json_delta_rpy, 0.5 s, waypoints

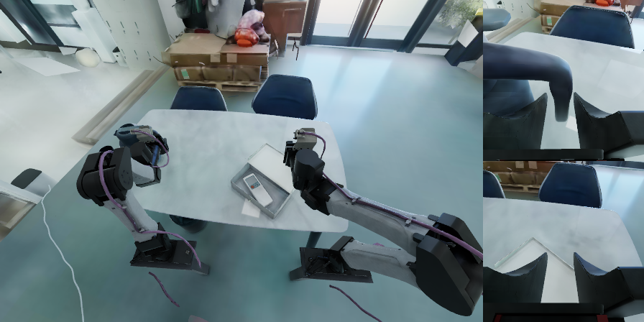R 347 -162 218, 99 -1 -10, 0 -100 2, 38. L 461 438 121, 98 18 -4, 18 -98 6, 38. Camera -97 -16 744, 58 7 -81, 6 -100 -4

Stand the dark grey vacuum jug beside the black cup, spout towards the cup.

{"right": {"position": {"x": 0.1, "y": -0.4, "z": 0.8}, "rotation": {"roll": -0.2, "pitch": -0.1, "yaw": -0.2}}, "left": {"position": {"x": -57.3, "y": -11.1, "z": 19.2}, "rotation": {"roll": 1.1, "pitch": -0.8, "yaw": -0.3}, "grip": 0.43}}
